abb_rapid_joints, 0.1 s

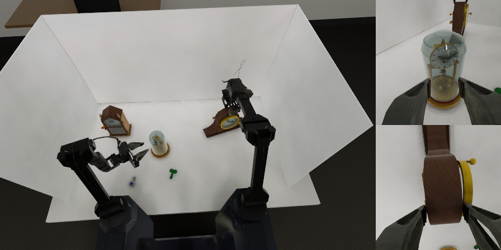R joints 2 30 -18 0 80 78, 487 -271 181, -5 1 -100, -97 -25 4, 50. L joints 18 20 60 77 -74 -9, 313 193 132, 54 -80 -26, -83 -55 -2, 39. Camera -163 -31 1092, 53 -1 -85, -6 -100 -2
T_ROB_R: MoveAbsJ [1.9,29.9,-17.6,0.0,79.9,77.6], vmax, fine, tool0;
T_ROB_R: g_MoveTo 50.0;
T_ROB_L: MoveAbsJ [18.2,20.3,59.7,76.9,-73.7,-8.7], vmax, fine, tool0;
T_ROB_L: g_MoveTo 38.7;

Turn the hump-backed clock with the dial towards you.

T_ROB_R: MoveAbsJ [0.1,28.0,-16.9,-0.3,79.5,92.4], vmax, fine, tool0;
T_ROB_R: g_MoveTo 36.7;
